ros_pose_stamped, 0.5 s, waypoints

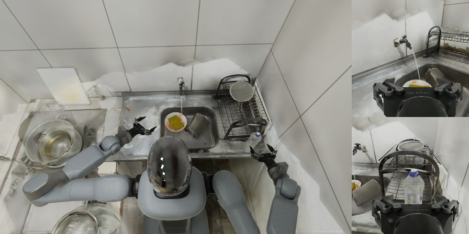R 259 -504 296, 92 8 -38, 9 -100 0, 99. L 440 128 296, 67 -67 -31, -71 -71 0, 101. Camera -193 -18 1344, 53 -1 -85, -3 -100 -1
right_pose: {position: {x: 0.2591, y: -0.5041, z: 0.2955}, orientation: {x: -0.829, y: -0.037, z: -0.557, w: 0.023}}
right_gripper: {position: 0.0994}
left_pose: {position: {x: 0.4404, y: 0.1282, z: 0.2956}, orientation: {x: 0.748, y: -0.308, z: 0.543, w: 0.224}}
left_gripper: {position: 0.1012}

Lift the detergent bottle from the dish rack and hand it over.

right_pose: {position: {x: 0.3134, y: -0.5004, z: 0.2639}, orientation: {x: -0.829, y: -0.038, z: -0.558, w: 0.023}}
right_gripper: {position: 0.1001}
left_pose: {position: {x: 0.4402, y: 0.1281, z: 0.2956}, orientation: {x: 0.748, y: -0.309, z: 0.543, w: 0.225}}
left_gripper: {position: 0.1009}
